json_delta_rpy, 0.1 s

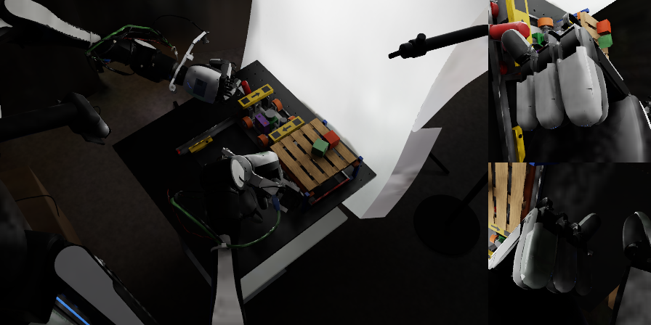R 349 -217 163, -31 -15 -94, -84 -42 35, 25, tips 37 96 70, 38 46 74, 23 74 6, 39 72 -7, 54 70 -20. L 561 148 112, 54 4 -84, 13 -99 4, 41, tips 35 -107 75, 36 -40 78, 19 -74 13, 34 -73 0, 48 -73 -14. Camera 27 -540 1142, 33 39 -86, 76 -65 0

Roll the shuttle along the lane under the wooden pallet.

{"right": {"grip": 0.33}, "left": {"position": {"x": 1.8, "y": 2.5, "z": -1.8}, "rotation": {"roll": -3.3, "pitch": 3.2, "yaw": 4.0}, "grip": 0.00, "thumb": {"thumb_x": 0.5, "thumb_y": 6.6, "thumb_z": -2.0}, "index": {"index_x": -0.4, "index_y": -6.5, "index_z": -2.4}}}
